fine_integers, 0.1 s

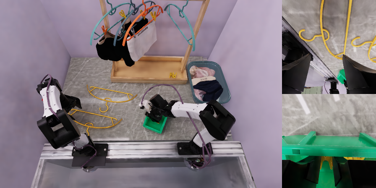R 194 -71 21, 19 45 -87, 92 -39 1, 23. L 184 386 138, -1 -1 -100, 94 -33 -1, 69. Camera -192 22 954, 52 -2 -85, -2 -100 1
19379,-7119,2144,-23312,-15551,-6073,2265,18386,38583,13846,25632,18164,-167,6945

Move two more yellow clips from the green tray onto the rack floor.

19349,-7154,4209,-23286,-15542,-6140,1982,18382,38581,13845,25630,18165,-176,6965
